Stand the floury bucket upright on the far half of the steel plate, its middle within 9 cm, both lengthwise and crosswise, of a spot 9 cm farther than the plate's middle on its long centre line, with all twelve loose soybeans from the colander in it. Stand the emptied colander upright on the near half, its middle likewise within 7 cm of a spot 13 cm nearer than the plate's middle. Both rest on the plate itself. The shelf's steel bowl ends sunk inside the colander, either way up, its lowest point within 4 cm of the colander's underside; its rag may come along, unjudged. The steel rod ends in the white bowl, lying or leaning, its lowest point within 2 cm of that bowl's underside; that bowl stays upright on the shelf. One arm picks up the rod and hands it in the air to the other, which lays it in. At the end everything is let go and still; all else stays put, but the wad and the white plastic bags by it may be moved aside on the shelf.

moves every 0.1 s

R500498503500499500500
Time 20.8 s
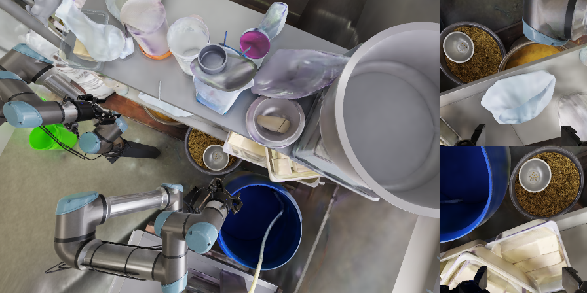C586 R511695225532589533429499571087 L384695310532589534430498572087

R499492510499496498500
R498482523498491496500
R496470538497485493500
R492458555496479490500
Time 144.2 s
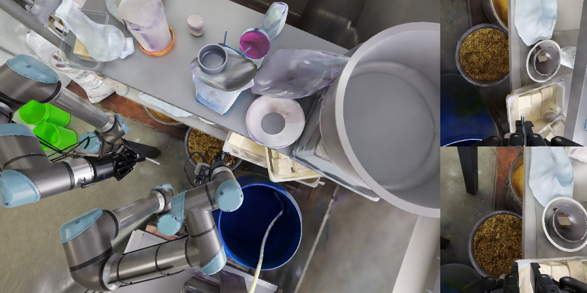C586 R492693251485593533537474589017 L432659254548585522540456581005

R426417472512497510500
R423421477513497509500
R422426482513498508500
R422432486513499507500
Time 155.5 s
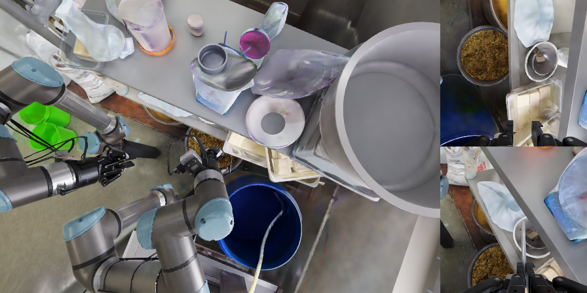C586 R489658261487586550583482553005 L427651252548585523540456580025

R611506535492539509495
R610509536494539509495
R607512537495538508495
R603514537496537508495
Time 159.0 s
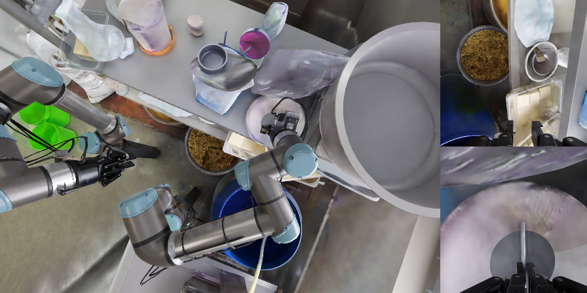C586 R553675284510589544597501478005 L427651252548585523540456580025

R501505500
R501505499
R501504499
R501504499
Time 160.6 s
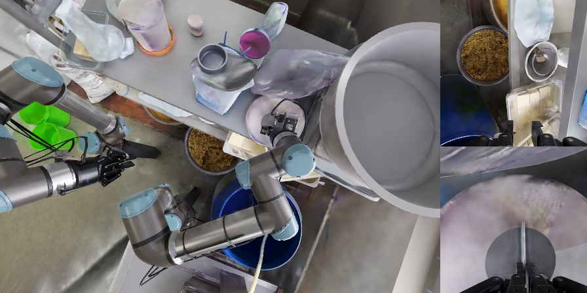C586 R554679284510589544597501478006 L427651252548585523540456580025

hold
hold
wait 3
R500500500500500500520
R500500500500500500520
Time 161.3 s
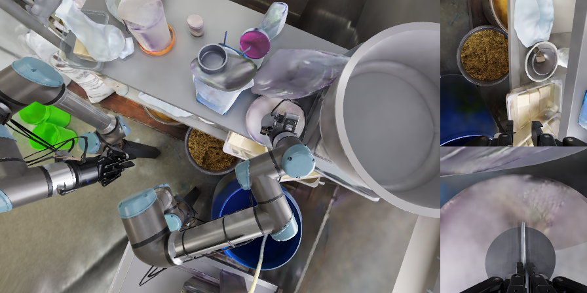C586 R554679283510589544597500478006 L427651252548585523540456580025

R500500500500500500520
R500500500500500500520
R500500500500500500506
hold
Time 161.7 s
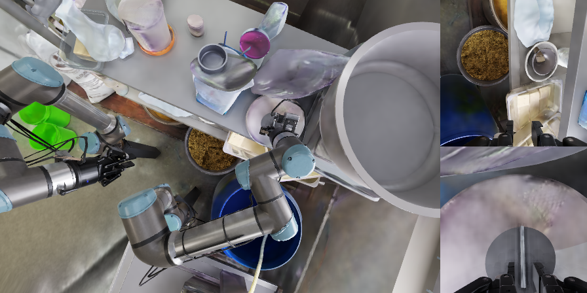C586 R554679283510589544597500478025 L427651252548585523540456580025

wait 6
R500499500
R500497500
R500494498
R499490497
R499486496
R499483495
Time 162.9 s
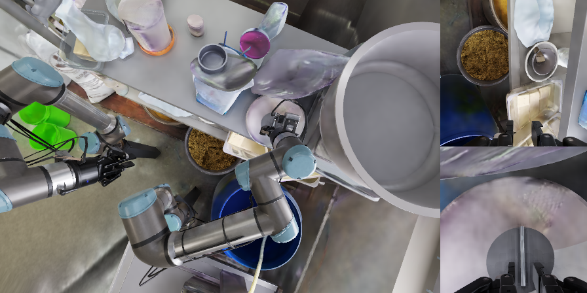C586 R554677283510589544597500478025 L427651252548585523540456580025

R499481494
R499480494
R499480494
R499480494
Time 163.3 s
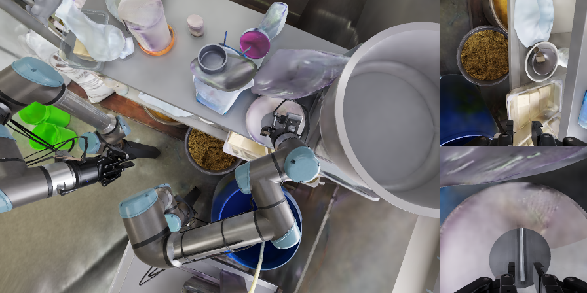C586 R553672281510589544597500478025 L427651252548585523540456580025

R499480494
R499480493
R499480493
R499480493
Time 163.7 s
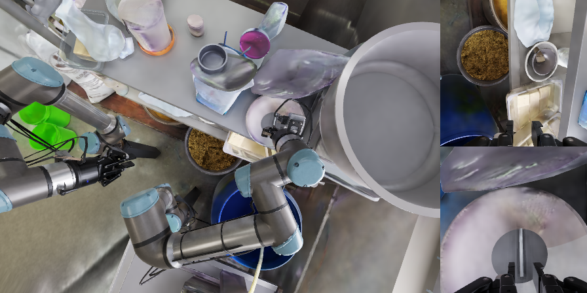C586 R553667280510589544597500478025 L427651252548585523540456580025

R499481494
R499482495
R500486496
R500489497
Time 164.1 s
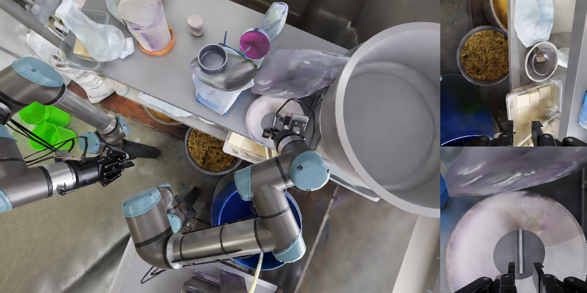C586 R553663278510589544597500478025 L427651252548585523540456580025

R500493498
R500496499
R500498499
hold
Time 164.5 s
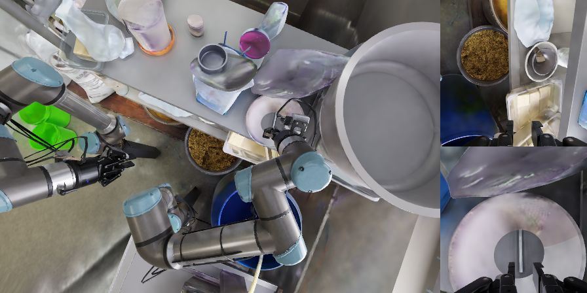C586 R553661278510589544597500478025 L427651252548585523540456580025

hold
hold
hold
hold
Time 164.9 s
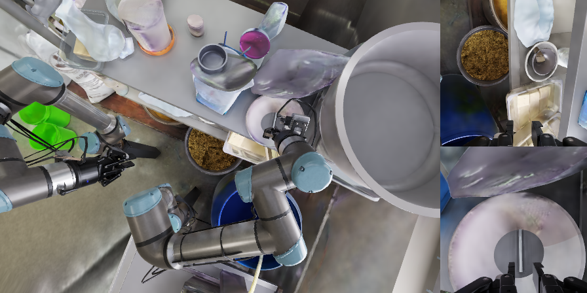C586 R553661278510589544597500478025 L427651252548585523540456580025

hold
hold
hold
hold
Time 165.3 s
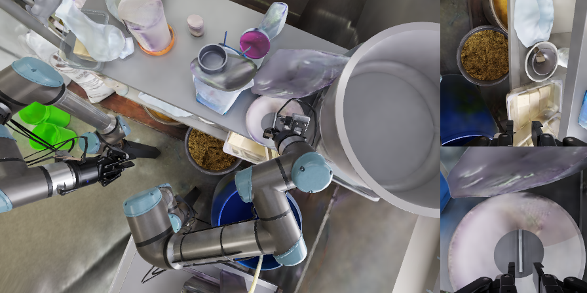C586 R553661278510589544597500478025 L427651252548585523540456580025

hold
hold
hold
hold
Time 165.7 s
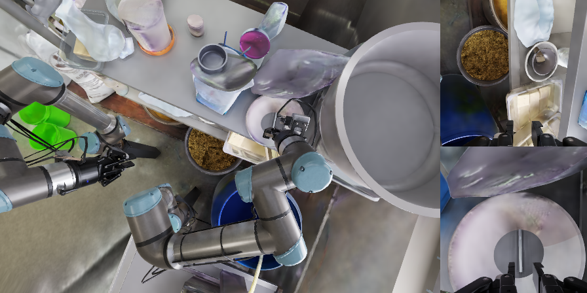C586 R553661278510589544597500478025 L427651252548585523540456580025

done
